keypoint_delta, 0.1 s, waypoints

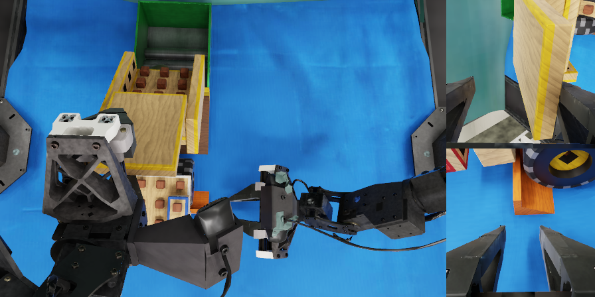R 31 633 25, -83 56 4, 5 0 100, 24. L -99 356 82, 1 66 75, -1 75 -66, 61. Camera 681, 2 98 21, 100 -2 0

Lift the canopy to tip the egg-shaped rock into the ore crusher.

R500500500500500495500500505 L499570450501500500503500500
